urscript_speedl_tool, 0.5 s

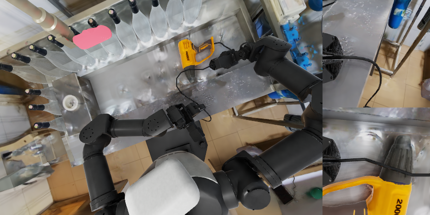R 217 885 254, -41 91 3, -35 -19 92, 5. L 152 802 1, 58 81 12, -64 54 -55, 5. Camera 921, -9 100 1, 100 9 0

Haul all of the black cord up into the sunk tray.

speedl(in_tool([0.009, 0.014, -0.006, -0.01, 0.01, 0.00]), a=5) # right
rq_move(255) # right
speedl(in_tool([0.000, 0.000, 0.000, 0.00, 0.00, 0.00]), a=5) # left
rq_move(255) # left
